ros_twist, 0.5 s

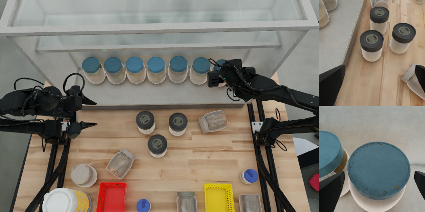R 241 -272 219, 82 11 -56, 13 -99 0, 79. L 27 247 260, 12 -77 -62, -99 -16 0, 79. Camera -300 -21 1051, 41 3 -91, 1 -100 -2

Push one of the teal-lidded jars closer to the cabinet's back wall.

right_twist: {linear: {x: 0.040, y: 0.006, z: -0.017}, angular: {x: 0.00, y: -0.02, z: 0.00}}
right_gripper: {position: 0.080}
left_twist: {linear: {x: -0.002, y: -0.001, z: -0.003}, angular: {x: 0.01, y: 0.00, z: 0.01}}
left_gripper: {position: 0.080}
